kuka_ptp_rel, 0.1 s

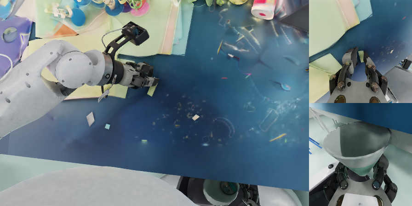R joints -89 -62 -1 -53 -47 19 -65, 84 -57 -114, 69 69 -21, 69 -72 -8, 80. L joints 51 -47 -29 -96 17 6 -55, 344 112 14, 5 -45 -89, -50 -78 37, 15. Camera 157 -200 861, 14 33 -93, 6 -94 -33

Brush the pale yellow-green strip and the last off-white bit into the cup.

R: GRIP(77.8)
L: PTP_REL {A1 0.69, A2 -0.71, A3 0.31, A4 -1.47, A5 0.83, A6 2.90, A7 0.22}
L: GRIP(15.1)
